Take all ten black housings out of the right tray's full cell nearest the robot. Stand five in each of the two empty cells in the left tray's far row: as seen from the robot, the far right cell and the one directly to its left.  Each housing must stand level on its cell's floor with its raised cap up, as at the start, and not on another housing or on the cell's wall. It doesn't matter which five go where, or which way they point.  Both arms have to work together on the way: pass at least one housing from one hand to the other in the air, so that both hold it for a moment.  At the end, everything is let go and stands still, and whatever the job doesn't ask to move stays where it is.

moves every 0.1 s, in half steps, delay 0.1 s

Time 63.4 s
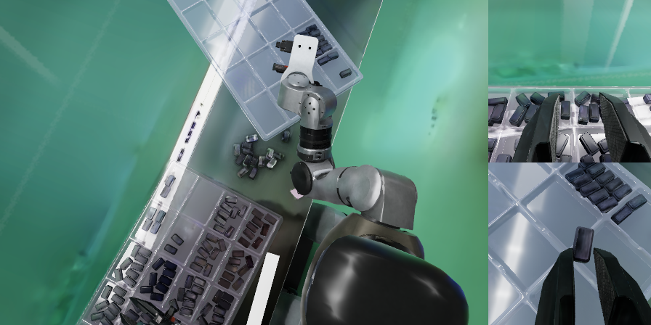C578 R530696348512572568599498486014e537678281 L446689220418531549550496586029e525683187

R451486480506452504490
R451484479506452504490
R449484475505452506490
R450484472504452505490
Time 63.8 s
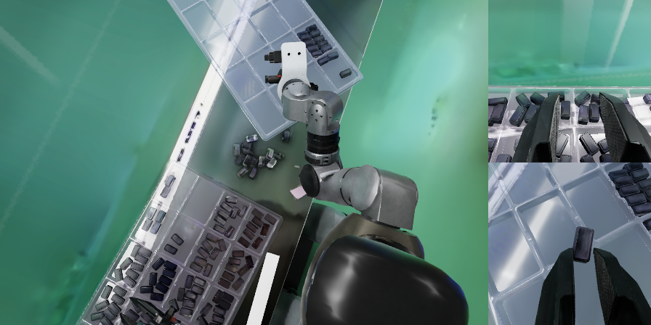C578 R524695345494571570600499510014e541679281 L446689220418531549550496586029e525683187

R451486470504452505490e545504512 L508502518490506502500
R449486466504452505490 L517502538479512503500
R448486462503452507490 L524502553470516503500
R449486461505452506490 L526502556470516503500
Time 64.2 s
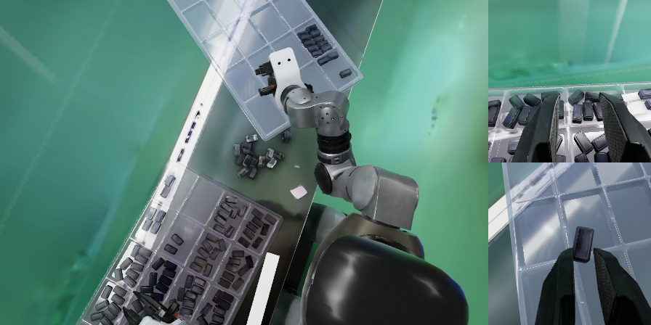C578 R516693340474569567593500537014e548680283 L447689224420533551554502584029e524683187

R452486462504452505490 L526502556470516503500
R452486462505454506490 L527504554470516503500
R454486462502454505490 L527504554469516503500
R457488458502454505490e554478531 L527506554469516503500
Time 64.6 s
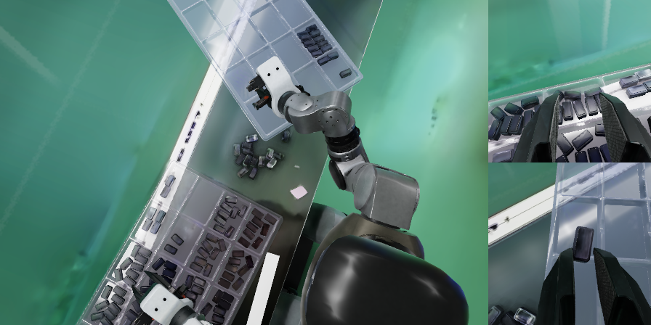C578 R508692333455567559579499562014e556679286 L452689233425541552563517576029e519682187

R458488460502454505490e556472536 L528504551469514503500
R458492456501454506490 L527504549468514502500
R455492455499456507490 L529504548468514502500
R462490460501458506490 L530502546468514502500
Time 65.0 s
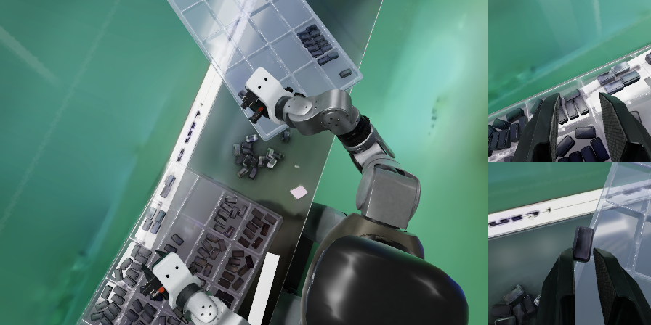C578 R501691325438566543557499582014e564674292 L456688243430548552569532565029e512681190

R468488468511462506490e530472523 L527504534475518503500
R471488469519464507490e530474517 L521502526481522506500
R470486468524464509490 L513502518489526509500
R468484468525464511490 L511496524494530511500
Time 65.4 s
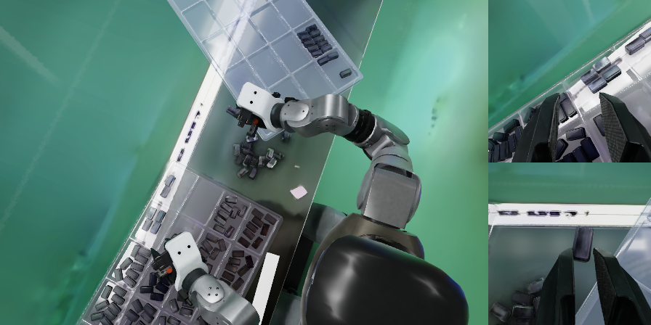C578 R495691317428563529534495594014e569670295 L460689249434554552575542550029e506679192

R470484472526464510490 L508494523497532512500
R470484472526466510490 L510494522499532512500
R471484471526466510490 L510492522499532512500
R471484469526464510490 L510492522499530512500
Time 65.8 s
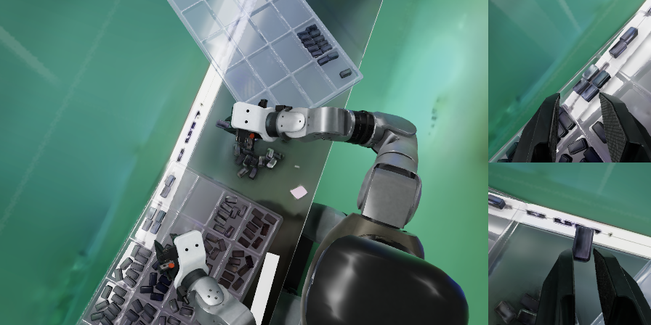C578 R490690309420557518511484598014e571666298 L462688252442552563580549534029e503676187

R472486469526464510490 L509492520497530512500
R473488470526464510490 L507488521497530512500
R471488471528466509490 L506488519497530512500
R470486472528466509490 L506490519499530512500
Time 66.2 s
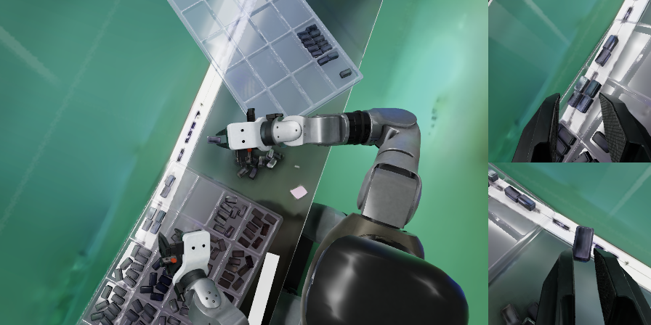C578 R486690301415553505488471595014e570664300 L464688255452550572582555517029e501672183

R471486471526466510490 L506490519499530512500
R473488470526464510490 L505488520499532512500
R471488471526464510490 L504488518498530514500
R471488469528464509490 L504488518498530514500
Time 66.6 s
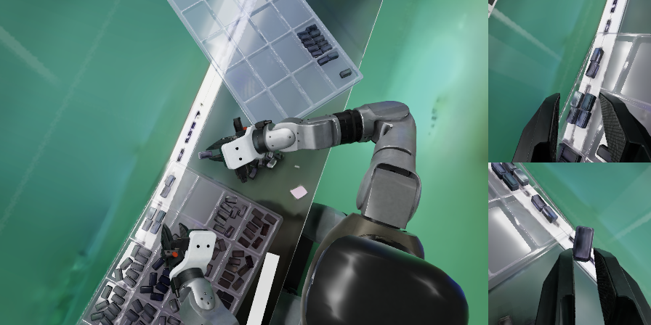C578 R482690293414550491467458585014e567662303 L467687258464549579580560500029e499669181

R471490471526466508490 L506488517498530514500
R471490471526466508490 L500488515498530514500
R471490471526464510490 L502488514498530514500
R471490471528464509490 L500486513498528514500
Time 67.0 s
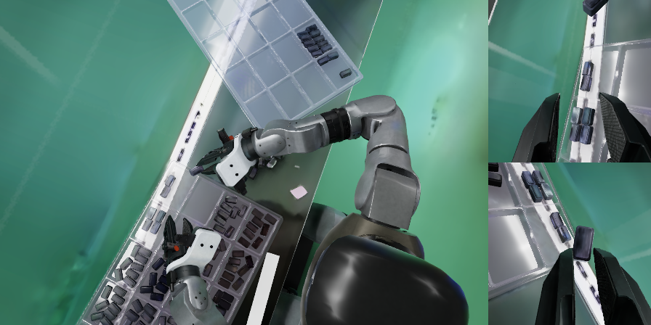C578 R478690285416549478450446568014e561661305 L469686261477549584575564483029e496666181

R473490475526468508490 L500486513498526514500
R476490480521474508490 L498488510497522512500
R478490486517478508490 L497490508499518512500
R483486497512488508490 L493490503500510509500
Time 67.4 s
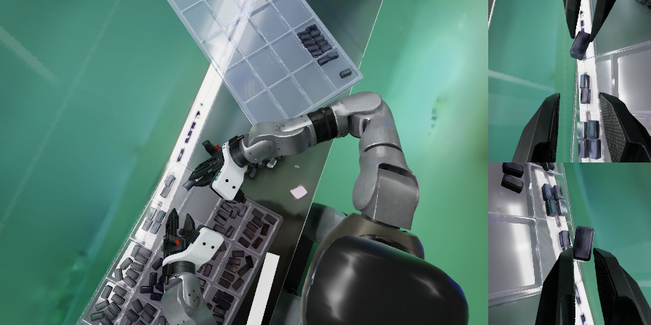C578 R474690279421551466439437549014e556660306 L471686263488550586567568470029e494664182

R483484501510492507490 L487490501501502506500
R482484499508492507490 L487490501
R479482498509490509490 L485490500
R481484498510490508490 L485488500
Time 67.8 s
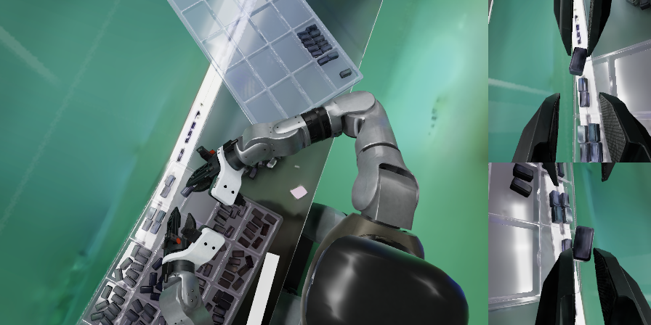C578 R473691276424552462435435540014e553660306 L471686264491550586565569467029e493664182

R479482498510490508490 L485488500
R479482498509492509490 L487490501
R483482506506496508490 L491494500
R486482508503500507490 L496496500
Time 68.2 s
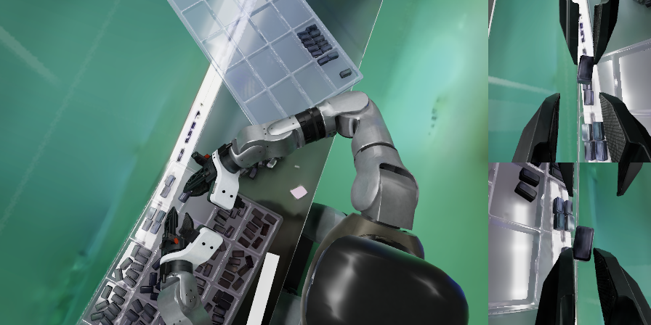C578 R472691273426553459433433532014e551660306 L470685264490549586564570468029e493664182

R486480513501504506490
R486480513501504506490
R486480513502504508490
R484478514502504508490
R486480513501504506490
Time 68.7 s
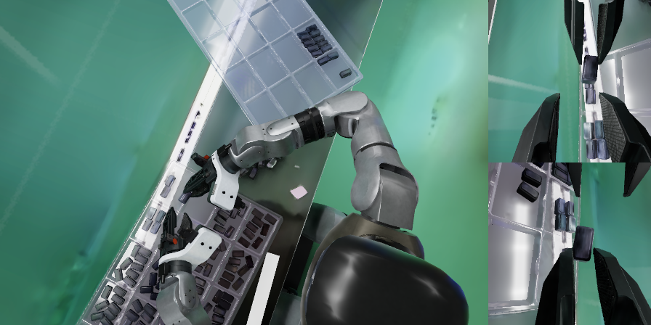C578 R472691273426553458433432531014e550660306 L469685264489549586564570468029e493664182

R491486509
R495494504
hold
hold
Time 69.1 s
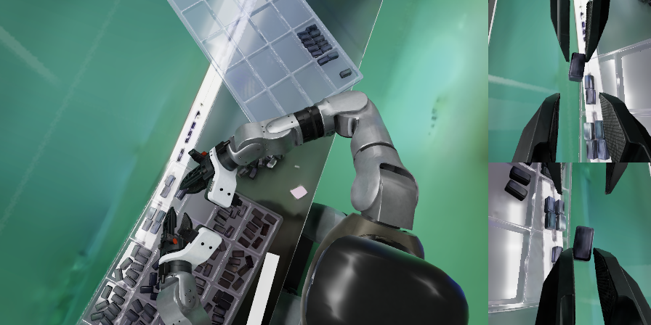C578 R471689275424552460436430532014e550660306 L469684264489549586564570468029e492663183

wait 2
L500504513491510504500
L498506525485518507500
L499512527482520508500
L499522518486510502500
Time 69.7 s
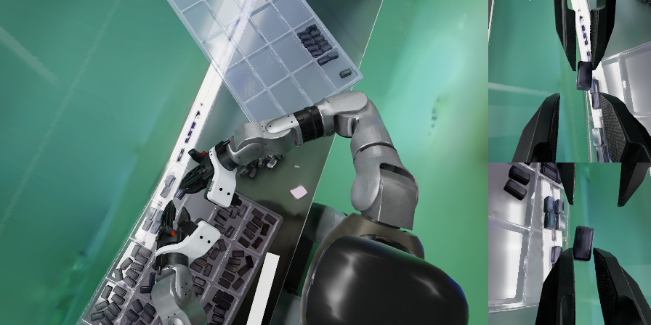C578 R470689275425552460435430532014e550660306 L469683268494553584558571460029e490662186

L500520513491504500500
L499518512
L498516510
L499514512
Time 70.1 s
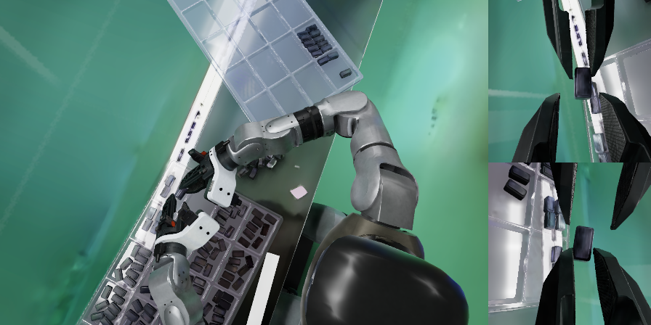C578 R470689275425552460435430532014e550660306 L469686270495556583557570456029e489662190

L500514513
L500510509
L499506503
hold
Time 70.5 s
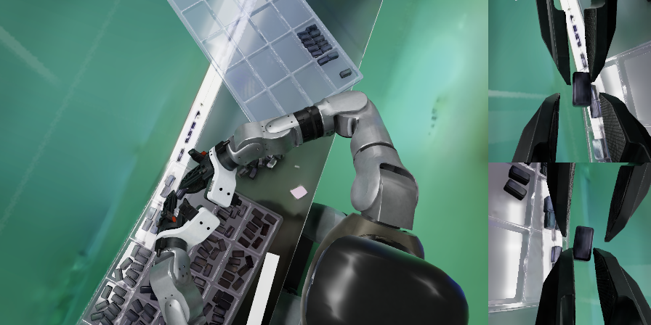C578 R470689275425552460435430532014e550660306 L469687272495556583557569456029e488663192

hold
hold
L501502502500502500478
L500502500500502500478
L500502500500500500489
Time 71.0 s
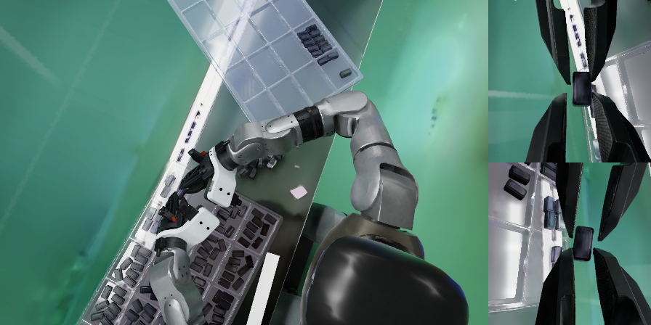C578 R470689275424552460435430532014e550660306 L469687272495556582557569456015e488663192

L500500500500500500495
L500500500500500500495
L500502500500500500495
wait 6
R502500499501500502540
R502500499501500502540
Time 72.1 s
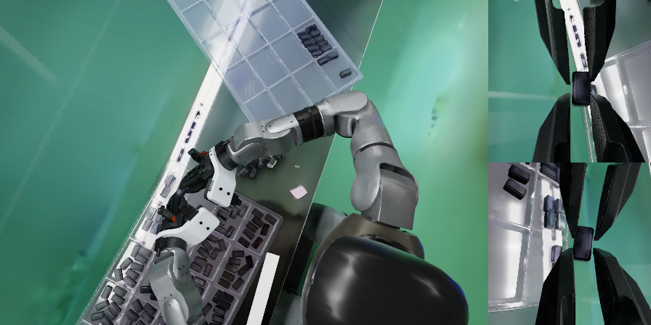C578 R470689275424552460436430532023e550660306 L469688272495556583557569456013e488663192

R502500499500500500536
R500500500500500500516
hold
hold
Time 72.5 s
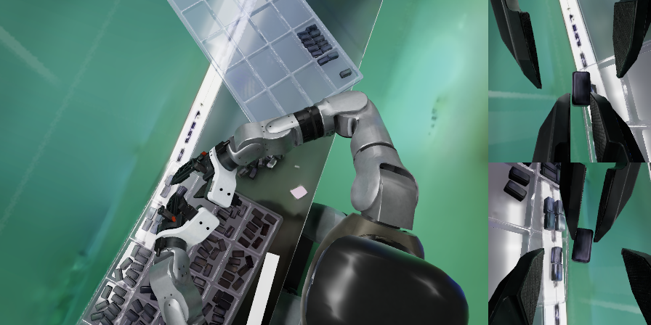C578 R471689275424551460436430532059e550660306 L469688272495556583557569456013e488663192

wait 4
R522488514
R546474528
R552468536494508501500 L499492483
R541466527486514502500 L498484466
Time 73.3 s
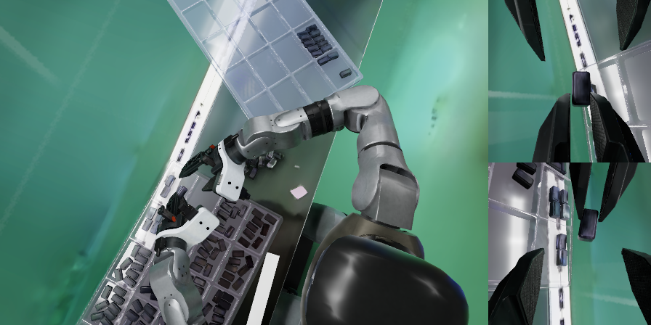C578 R476688279425554462435431531059e555657308 L469688271495557582557569456013e488663191

R526476528481526502500 L496484467503492492490
R520484528478532499500 L497488479508486483490
R515492533475538498500 L494498487510478478490
R515496537475540498500 L487500486512474477490
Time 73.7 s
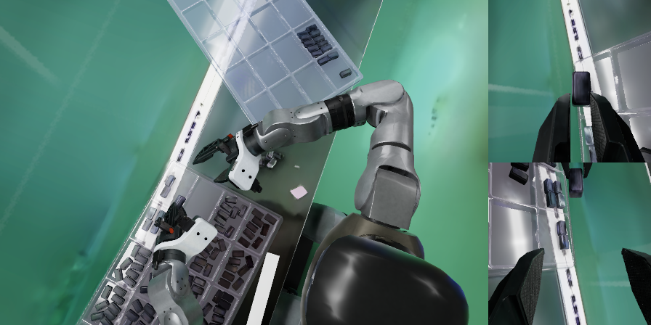C578 R482685285419550469442436551059e564653308 L468687266494555583565565461013e490663187

R516500539475542498500 L485504487512472477490
R516502539475542498500 L484506490512474477490
R515502537474540496500 L483508492511474475490
R516502539474540496500 L483508492511474475490
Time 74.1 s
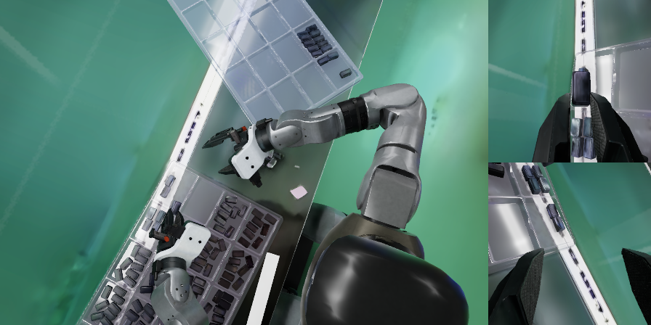C578 R485686291414548482454445570059e569653306 L466689264488552585577558475013e493666185

R517504538476540496500 L482512490511474475490
R520508539476540496500 L482514489509472476490
R519508537476540496500e521522479 L484514490509474476490
R520508539473540495500e519524478 L483514488509474476490
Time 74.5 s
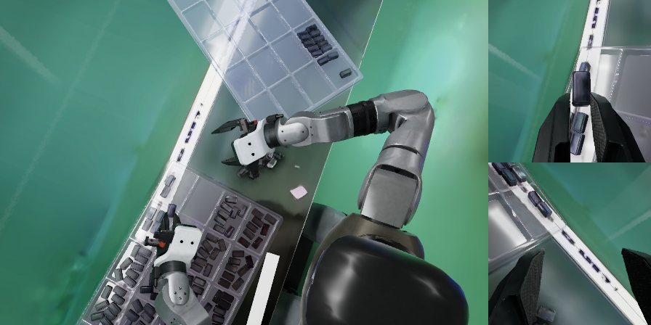C578 R488686297413548496472457586059e573655304 L464691263482549585588547491013e496669185

R520508539475542494500 L484512490511474475490
R525510539475540494500 L484514490511474475490
R525512535475540494500 L483514488509472476490
R526512537475540494500 L485514487509474476490
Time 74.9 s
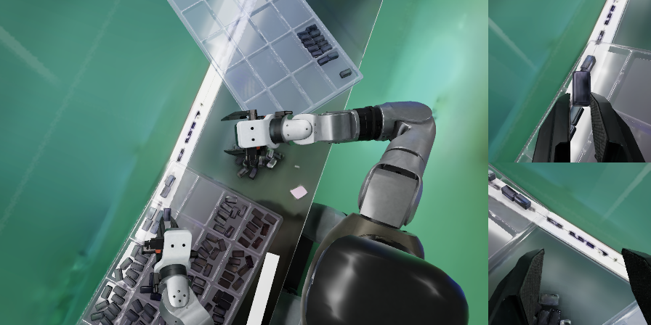C578 R491687304414551510494470595059e575659300 L462694261476547585594534508013e499672185

R525510535475540494500 L486514489508474474490
R527512534475540494500 L489514490511474475490
R526514532474538492500 L488516488510474474490
R526512532474538492500 L490516487508474474490
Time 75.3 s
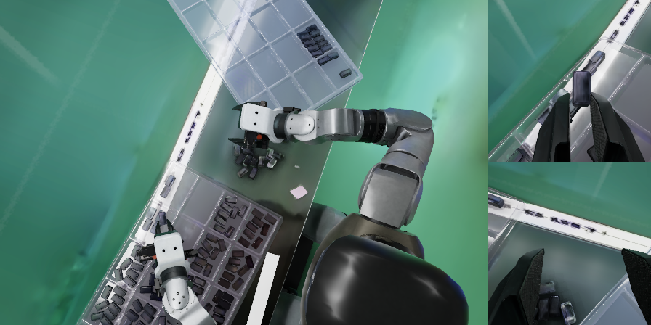C578 R495689312421556525520485597059e576663298 L459697259468547582595517527013e502674186

R527512534473538493500 L489514490509476476490
R529516535473540493500 L491516489509476476490
R534516542479534492500 L493514490509476476490
R542518549483528492500 L492516488508474474490
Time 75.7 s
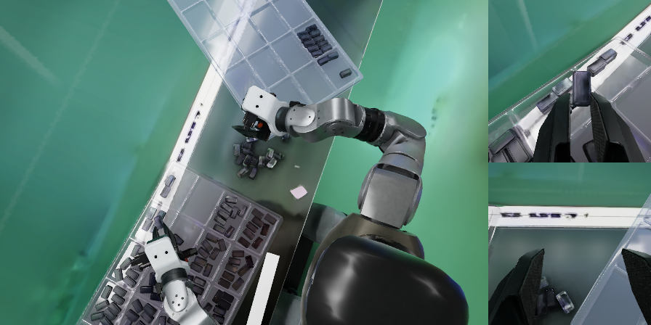C578 R498690317428561533540497592059e574665296 L457699257463547580591504541013e504677188

R549518559490524492500 L495514489508474474490
R553518564491524491500 L496512491511476475490
R553516564492522493500 L497514488501474482490
R556514565492522493500 L495514489492474488490
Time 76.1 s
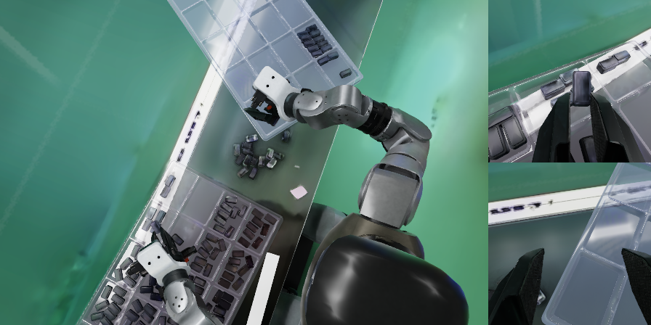C578 R506692328437566541554499584059e576664296 L456701255456549575582489555013e507679190

R558516564492522493500 L496516486483472492490
R560514563494522492500 L498516486481472493490
R563516561494522492500 L499514487481472493490
R565518560494522492500 L499512487482472495490
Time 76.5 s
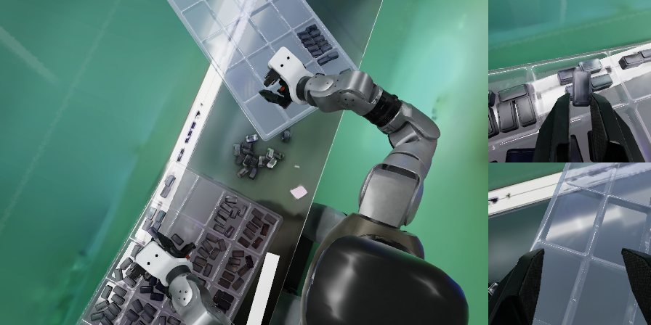C578 R515694338445571545564501577059e579662297 L454704253446558561570489571013e509681195

R569520559495524494500 L499510487482472495490
R571520555493524494500 L500510487480472496490
R573522550490522493500 L500508485479472497490
R573522548489522494500 L499508483479472497490
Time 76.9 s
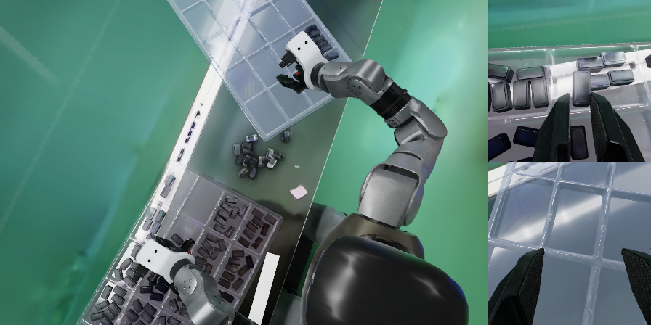C578 R526698348454574549574501568059e580659297 L454706250439566544554494584013e511682201

R576526547489524494500 L501504493487484500490
R579528543489524496500 L501500497492496502490
R556518527494516496500 L504500505
R552516522494514496500 L506498508
